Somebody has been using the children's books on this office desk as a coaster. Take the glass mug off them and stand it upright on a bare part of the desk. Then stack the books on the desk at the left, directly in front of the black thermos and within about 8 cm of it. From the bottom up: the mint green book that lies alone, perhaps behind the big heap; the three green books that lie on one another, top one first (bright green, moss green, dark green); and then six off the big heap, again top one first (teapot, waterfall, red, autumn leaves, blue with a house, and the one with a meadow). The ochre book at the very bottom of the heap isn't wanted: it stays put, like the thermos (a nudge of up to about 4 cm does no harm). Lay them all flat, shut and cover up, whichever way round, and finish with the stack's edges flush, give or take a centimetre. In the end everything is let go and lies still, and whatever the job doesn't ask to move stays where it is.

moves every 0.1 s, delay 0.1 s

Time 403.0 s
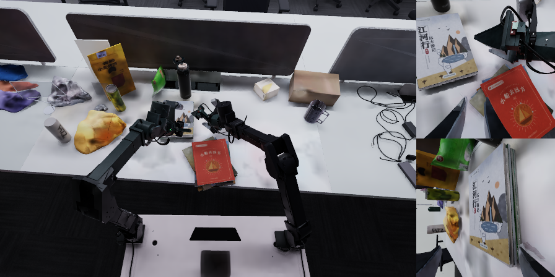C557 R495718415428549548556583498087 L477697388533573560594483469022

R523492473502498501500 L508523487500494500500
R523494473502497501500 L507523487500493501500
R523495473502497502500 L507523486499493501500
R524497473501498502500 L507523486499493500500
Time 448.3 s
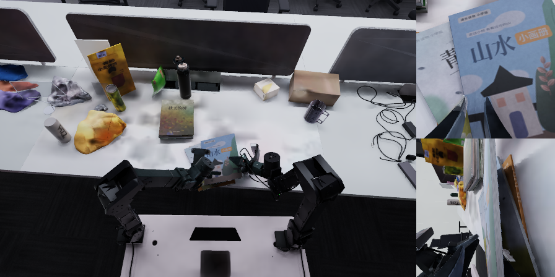C557 R529728367418532547535594499032 L500732364525571566597483482022

R503497503502501498476 L479470516501503502500
R503498504502501498487 L478467519501503502500
R502497504 L483476514501502502500
R502497504501501499493 L483478514501502502500
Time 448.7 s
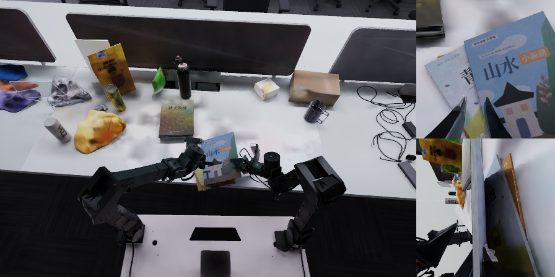C557 R530729367418533547537593499007 L495722370528571565596482478022

R502497504502502499493 L481475516501502502500
R502498504501502499495 L478467521502502501500
R503498504501502499495 L483476515
R502498503501501499495 L483478514501502502500
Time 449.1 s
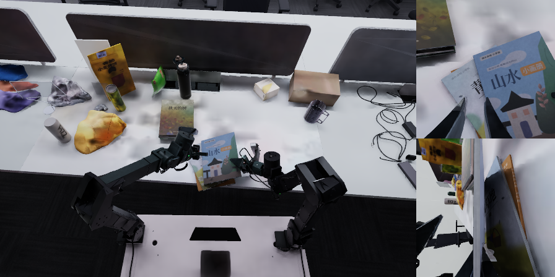C557 R530728367419534548538593499005 L490713376531571564595481475022

R501498502 L481475517500503502500
R500498501 L478468523501503502500
R500498501 L484478515501502502500
R499492500 L484481514501502502500
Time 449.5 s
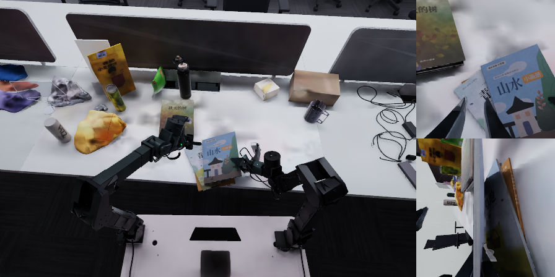C557 R530728368419534548539592499005 L484703382533571563594481471022

R499486500 L482479516500502502500
R499484500 L479474520501502502500
R499487500 L483479516
R499480499 L482479516500503502500
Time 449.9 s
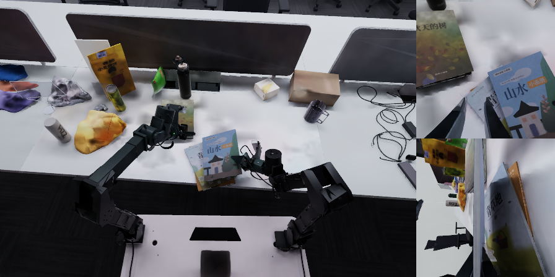C557 R530723368420534549539592500005 L479696388536571561593481468022

R499470499 L480475519500503501500
R499475499 L483480515
R499488498 L490490507
R499499498 L495498501
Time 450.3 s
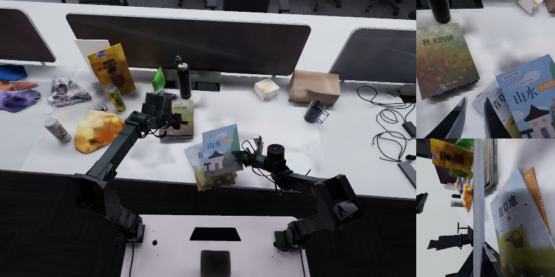C557 R531715368420534549539592500005 L475689393538571559591480465022

R499498499 L494498502
R499496500 L494498502
R499497500 L495498502
R498497500 L495498502
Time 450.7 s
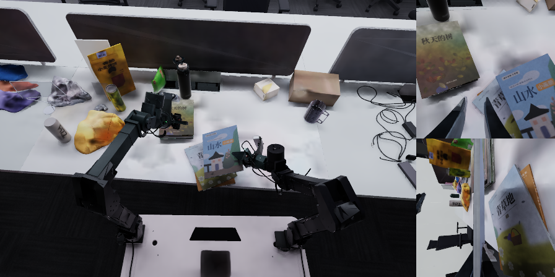C557 R531715368420534549539592499005 L475689393538571559591480465022

R498497500 L495498502
R499497500 L496498502
R499498499 L497498501
R499499499 L498498501
hold
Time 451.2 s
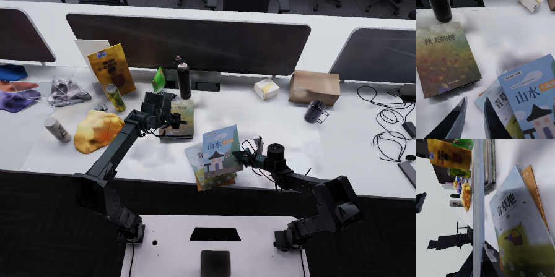C557 R530715368420534549539592499005 L474689394537571559592481466022

hold
hold
hold
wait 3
R496500503
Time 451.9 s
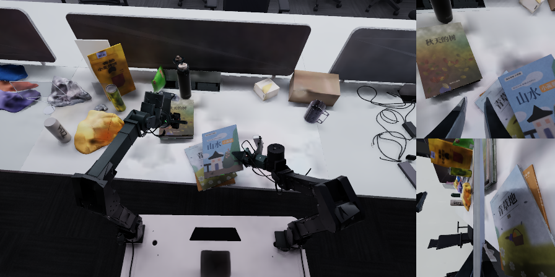C557 R530715368419534548538592500005 L474689394537571560592481466022

R493499507
R486499516500501501495
R481499524
R477500529499502502495
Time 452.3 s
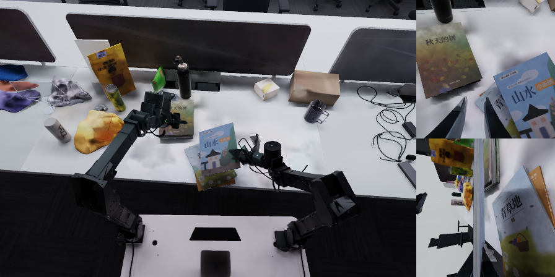C557 R525714373418533547538593500005 L474689394537571560592481466022

R476500530499502503495
R475502530499503503495
R475502530500503502495
R475502530500503502495
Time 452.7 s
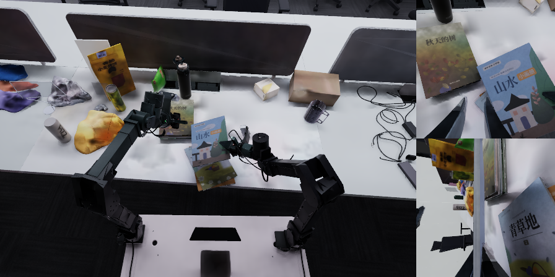C557 R515715384418531548535594500005 L474689394537571560592481466022

R476502530500503502495
R475502530499502502495
R475502530499502502495
R476503530499503502495
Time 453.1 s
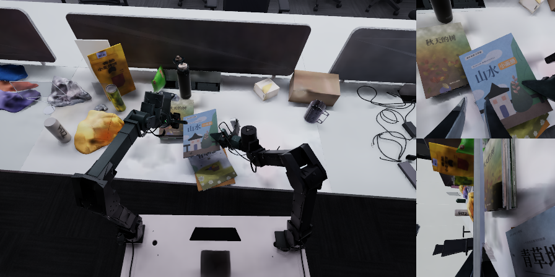C557 R505715395417528548532595501005 L474689394537571560592481466022

R476505529499503501495
R476505529498503501495
R476504529498502501495
R476504529498502502495
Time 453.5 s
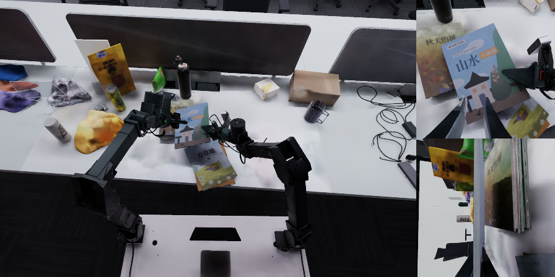C557 R495717406417526549530595500005 L474689394537571560592481466022

R476505529498503502495
R475506529498503501495
R477506527499503501495
R486505518
